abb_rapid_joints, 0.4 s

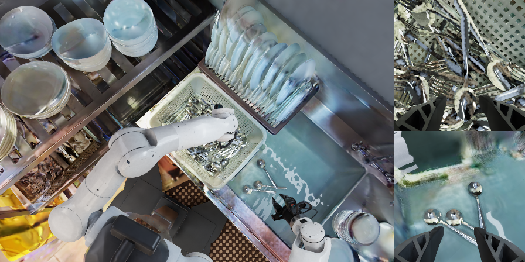R joints 23 9 -45 -90 43 10 51, 352 -427 181, 37 45 -81, 77 -64 0, 36. L joints -31 -106 57 -60 133 14 60, 492 -49 279, 16 9 -98, 45 -89 -1, 37. Camera 233 -88 1367, 19 9 -98, 45 -89 0
T_ROB_R: MoveAbsJ [23.1,8.6,-44.6,-89.7,42.7,9.9,51.0], vmax, fine, tool0;
T_ROB_R: g_MoveTo 36.2;
T_ROB_L: MoveAbsJ [-30.8,-106.1,57.1,-59.6,133.4,13.7,60.2], vmax, fine, tool0;
T_ROB_L: g_MoveTo 36.9;

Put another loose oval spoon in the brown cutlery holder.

T_ROB_R: MoveAbsJ [23.1,8.6,-44.6,-89.7,42.7,9.7,51.0], vmax, fine, tool0;
T_ROB_R: g_MoveTo 37.3;
T_ROB_L: MoveAbsJ [-28.3,-107.1,59.0,-58.1,135.7,13.0,57.6], vmax, fine, tool0;
T_ROB_L: g_MoveTo 18.5;
